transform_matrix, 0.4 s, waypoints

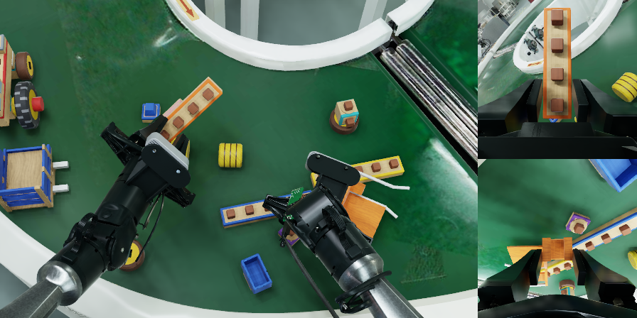R 366 -32 73, 31 -6 -95, 23 97 1, 41. L 440 213 163, 94 -15 -31, -30 -76 -57, 30. Camera 10 22 1019, 42 9 -90, 20 -98 0
right matrix: -0.922 0.230 0.312 0.366 0.222 0.973 -0.062 -0.032 -0.318 0.012 -0.948 0.073; gripper: 0.041
left matrix: 0.151 -0.303 0.941 0.440 -0.628 -0.764 -0.145 0.213 0.763 -0.569 -0.306 0.163; gripper: 0.030

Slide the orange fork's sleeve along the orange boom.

right matrix: -0.910 0.224 0.348 0.369 0.224 0.974 -0.040 -0.029 -0.348 0.041 -0.937 0.083; gripper: 0.000
left matrix: 0.151 -0.304 0.941 0.440 -0.629 -0.763 -0.146 0.213 0.762 -0.570 -0.306 0.163; gripper: 0.000
